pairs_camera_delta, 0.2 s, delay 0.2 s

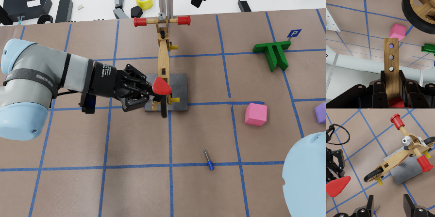R 83 -250 490, -31 55 78, 47 -62 63, 44. L -17 -36 554, 88 21 43, -9 -82 57, 20. Camera 801, -6 -41 -91

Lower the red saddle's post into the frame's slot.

R: position x=+0 y=+0 z=+0 | L: position x=+10 y=-83 z=+67 rotation rx=+28.3 ry=+16.1 rz=-1.1 grip=-20
